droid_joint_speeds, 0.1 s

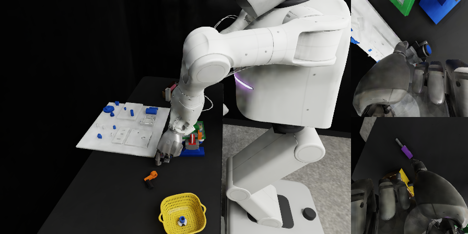R joints 105 -79 -47 102 -127 9 -21, 372 -414 75, 5 -40 -91, -100 -8 -2, 46, tips -51 -68 200, -48 -123 200, -24 -78 97, -5 -82 91, 16 -87 80. L joints 99 -20 -59 86 28 -54 -23, 417 216 35, 13 -30 -95, 3 95 -30, 62, tips -53 60 200, -52 136 200, -25 77 99, -5 79 94, 14 83 85. Camera 247 833 733, 15 -78 -61, -98 -19 0

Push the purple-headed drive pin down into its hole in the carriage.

[-0.19, 0.09, -0.12, -0.23, -0.21, -0.39, 0.03, 0.48, 0.000, 0.000, 0.000, 0.000, 0.000, 0.000, 0.000, 0.000, 0.000, 0.000, 0.000, 0.000, 0.000, 0.000, 0.000, 0.07, 0.11, -0.11, 0.00, 0.19, 0.04, 0.12, 0.80, 0.000, 0.000, 0.000, 0.000, 0.000, 0.000, 0.000, 0.000, 0.000, 0.000, 0.000, 0.000, 0.000, 0.000, 0.000]
